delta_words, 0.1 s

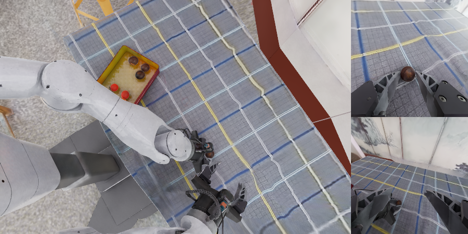R 146 632 -38, 56 56 61, 74 0 -68, 79. L 126 858 32, 61 79 -7, 7 -14 -99, 35. Camera 878, 0 98 20, 100 0 0

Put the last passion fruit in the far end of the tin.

L right 2 up 27 away 2 ccw 1 close 4
